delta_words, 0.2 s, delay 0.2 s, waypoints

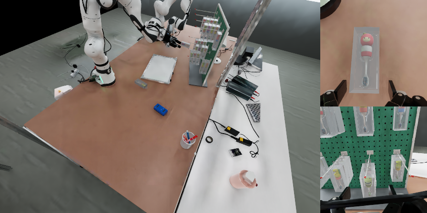R 218 580 1151, 93 35 -11, -12 0 -99, 72. L 160 847 1665, 4 93 37, 100 -1 -8, 75. Camera 876, 4 80 60, 100 -6 0

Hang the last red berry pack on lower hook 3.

R near 1 tipaway 0 close 1 L left 4 down 5 away 6 tipaway 0 open 1
